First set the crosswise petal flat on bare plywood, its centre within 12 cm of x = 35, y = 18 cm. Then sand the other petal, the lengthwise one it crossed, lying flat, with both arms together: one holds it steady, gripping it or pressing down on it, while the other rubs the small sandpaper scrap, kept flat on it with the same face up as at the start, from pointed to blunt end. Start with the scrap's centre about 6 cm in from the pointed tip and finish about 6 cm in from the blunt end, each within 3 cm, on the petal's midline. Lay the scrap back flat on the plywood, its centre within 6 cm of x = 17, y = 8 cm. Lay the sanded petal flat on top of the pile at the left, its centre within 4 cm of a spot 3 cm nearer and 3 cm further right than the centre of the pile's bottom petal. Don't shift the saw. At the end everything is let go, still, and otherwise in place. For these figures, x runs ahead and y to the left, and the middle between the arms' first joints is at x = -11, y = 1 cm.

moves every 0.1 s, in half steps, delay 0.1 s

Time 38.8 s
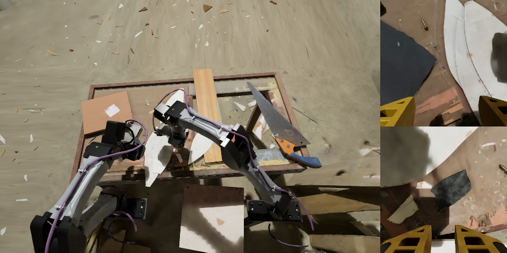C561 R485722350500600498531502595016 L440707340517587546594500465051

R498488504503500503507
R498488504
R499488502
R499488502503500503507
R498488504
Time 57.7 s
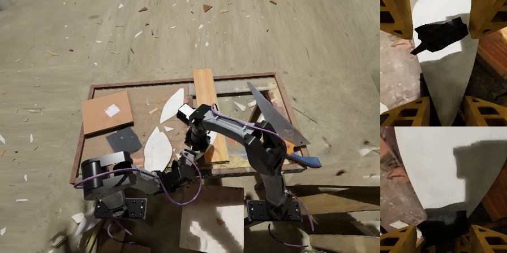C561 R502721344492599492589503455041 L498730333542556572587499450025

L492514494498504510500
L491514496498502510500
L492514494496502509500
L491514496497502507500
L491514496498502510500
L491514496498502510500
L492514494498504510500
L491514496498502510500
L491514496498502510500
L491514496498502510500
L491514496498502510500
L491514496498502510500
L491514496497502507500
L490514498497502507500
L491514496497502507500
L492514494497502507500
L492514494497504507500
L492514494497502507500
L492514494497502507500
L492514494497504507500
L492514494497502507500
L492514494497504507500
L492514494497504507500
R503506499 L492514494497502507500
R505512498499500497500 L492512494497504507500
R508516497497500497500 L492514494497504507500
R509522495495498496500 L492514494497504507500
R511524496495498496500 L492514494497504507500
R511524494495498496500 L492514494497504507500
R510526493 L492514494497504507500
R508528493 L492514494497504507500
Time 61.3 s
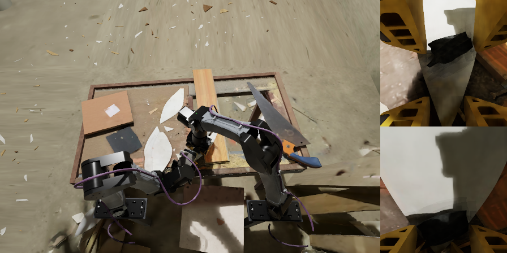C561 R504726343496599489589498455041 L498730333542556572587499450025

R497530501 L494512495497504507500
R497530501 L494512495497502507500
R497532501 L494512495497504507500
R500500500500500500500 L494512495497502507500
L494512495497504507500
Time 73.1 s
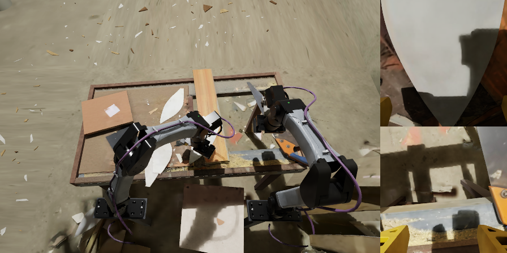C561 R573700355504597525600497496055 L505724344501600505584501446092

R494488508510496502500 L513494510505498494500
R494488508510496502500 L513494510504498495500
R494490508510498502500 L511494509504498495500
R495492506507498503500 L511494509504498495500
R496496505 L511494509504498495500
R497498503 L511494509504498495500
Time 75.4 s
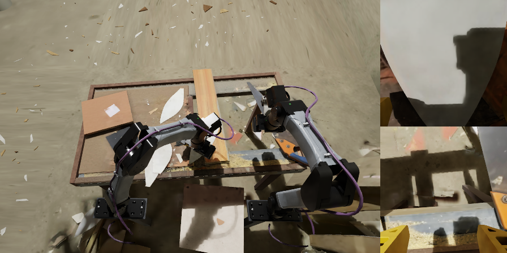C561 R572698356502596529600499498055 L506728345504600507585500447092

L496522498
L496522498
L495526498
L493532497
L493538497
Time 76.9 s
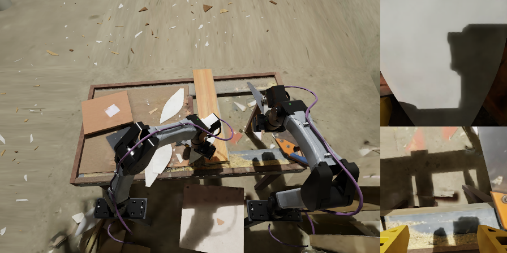C561 R572698356502596529600499498055 L507730345506600506585498447091

L498508499499500502488
L496508498499500502488
L496508498499500502488
L496508498499500502488
L494508499501500503488
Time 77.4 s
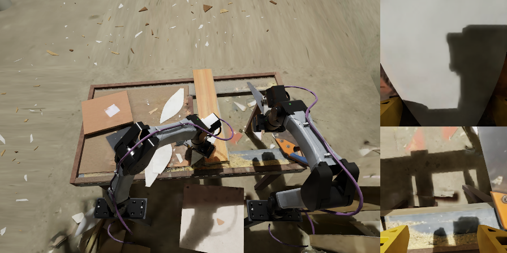C561 R572698356502596529600499498055 L507730345507600506585497447073

L494508499500500504488
L494508499500500504494
L494508499500500504494
L494508499501500503494
L494508499501500503504
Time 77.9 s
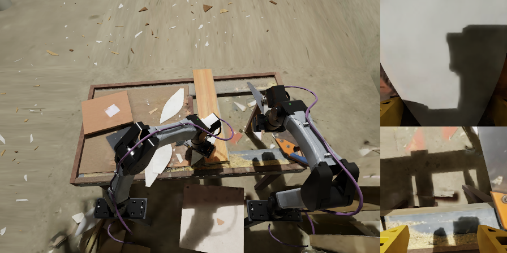C561 R572698356502596529600499498055 L507730345507600506585497447072

L494508499
L494508499
L500500500500500500500
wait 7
L500480500
L500460500
L493434497500498500500
L485412495500494500500
L448420479499484502500
L417426469501474503500
L376440453502462505500
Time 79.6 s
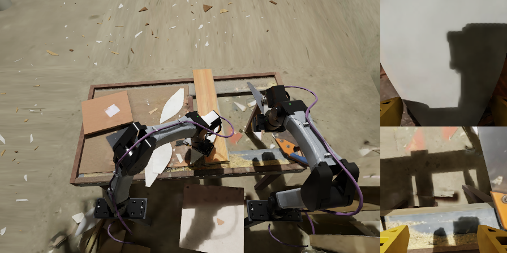C561 R572698356502596529600499498055 L505724344506600505586498449072

L348456443500452509500
L335470439499448513500
L333472442499444513500
L350478448500448511500
L360486450500452511500
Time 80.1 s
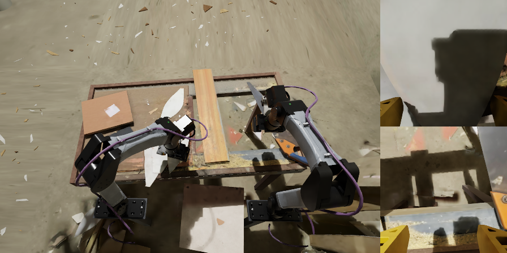C561 R572698356502596529600499498055 L477719334500600503597501474072

L395514459500464509500
L424540468500474509500
L458546481501484507500
L483540499506490501500
L497518512510494498500
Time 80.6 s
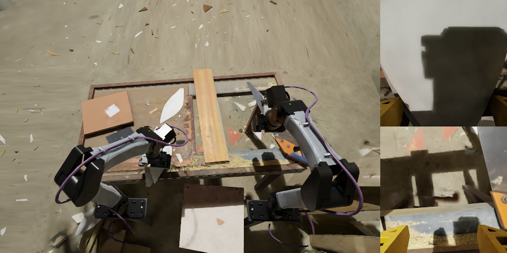C561 R572698356502596529600499498055 L460725326494600498599506491072

L497508512509494500500
L496502509506494501518
L491502505505494502518
L490502502505494504512
L488500501503496503500
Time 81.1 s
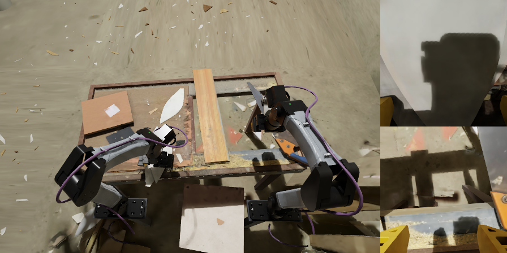C561 R572698356502596529600499498055 L461727327497600501600504493089

L488500501503496503500
L489500500503496503500
L489500500503496503500
L489500500503496503500
L489478500503496503500
L489456500503496503500
L487416501503496503500
L488376501505496502500
L460352511520496500500
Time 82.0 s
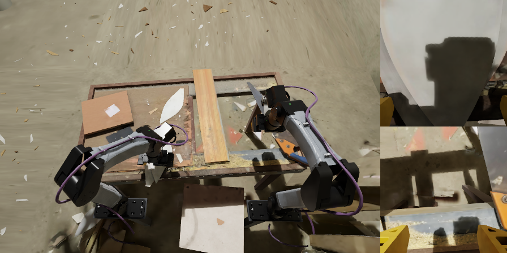C561 R572698356502596529600499498055 L462722328496600501600504493089

L428346514531494499500
L400370512535494500500
L398392513538498504500
L419424510530504507500
L441442509524506506500
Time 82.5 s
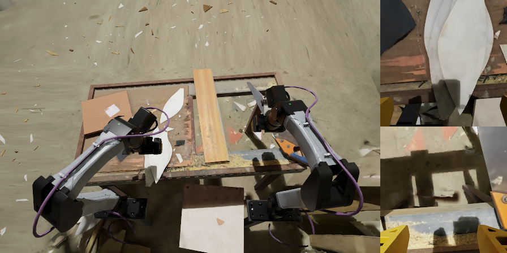C561 R572698356502596529600499498055 L451698334502598522600498500089

L464460506517508506500
L479468502513506506500
L487472499509506504500
L489474500510504502500
L491474500510502502500
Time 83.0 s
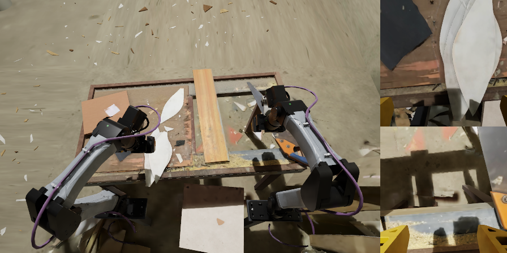C561 R572698356502596529600499498055 L446695335501597526600499498089

L491476500510502502500
L491476500510500502500
L491476500510500502500
L491476500508500501500
L492476499509500500500
L492476499509500500500
L492476499509500500500
L492476499509500500500
L492476499508500501500
L492478499508500501500
L493484501505500502500
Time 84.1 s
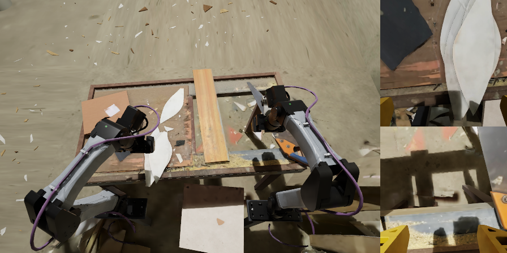C561 R572698356502596529600499498055 L446693335501596528600499498089

L494492499
L496492500
L496492500
L496492500
L496492500
L497492503
L497492503
L497492501
L497494501
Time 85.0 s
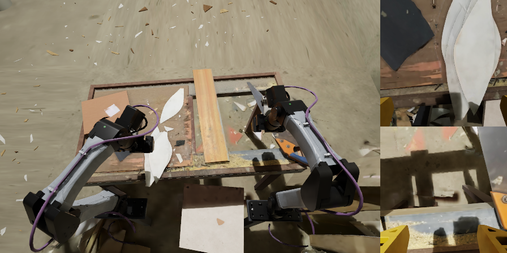C561 R572698356502596529600499498055 L446693335501596529600500498089

L497494501
L497494501
L497494501
L497494501
L497494501
L497496501
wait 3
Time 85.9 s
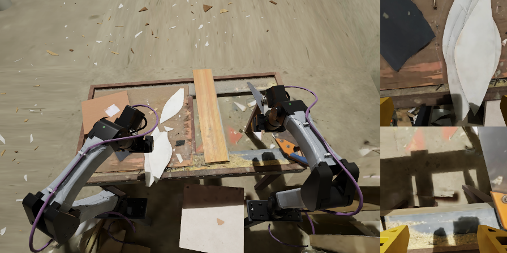C561 R572698356502596529600499498055 L445692335500595530600500497089

hold
hold
hold
hold
hold
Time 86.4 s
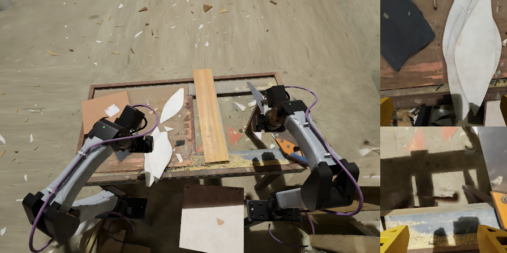C561 R572698356502596529600499498055 L445692335500595530600501497089

done
